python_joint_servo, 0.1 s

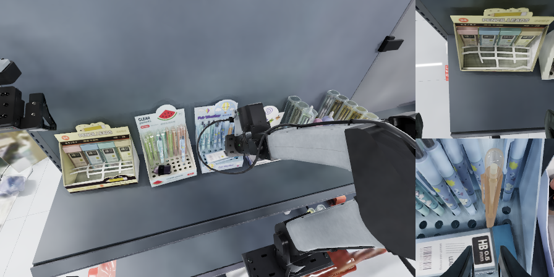R joints 4 74 32 -3 -1 9, 340 -202 88, 70 7 -71, -2 -99 -12, 22. L joints 12 77 98 -83 6 12, 281 272 317, 49 0 -87, -2 -100 -1, 98. Camera -83 -4 562, 70 -18 -69, -25 -97 0
right.servo_j([0.074, 1.296, 0.557, -0.049, -0.012, 0.154])
right.gripper.move(0.022)
left.servo_j([0.212, 1.345, 1.719, -1.445, 0.108, 0.209])
left.gripper.move(0.098)

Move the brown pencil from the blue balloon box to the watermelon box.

right.servo_j([0.064, 1.288, 0.571, -0.035, 0.000, 0.165])
